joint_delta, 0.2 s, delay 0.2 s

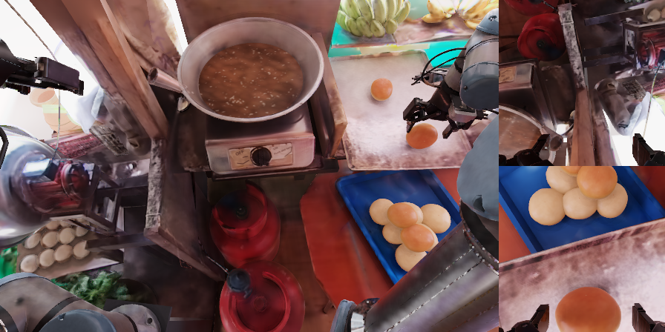R joints 69 -69 101 -117 -91 -12, 568 -391 172, -9 1 -100, 14 99 -1, 87. L joints 73 -125 113 -103 -81 -16, 377 372 498, 46 1 -89, -3 100 0, 88. Camera 80 -1 842, 46 10 -88, 11 -99 -5

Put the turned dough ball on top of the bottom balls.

R468381763045566528501
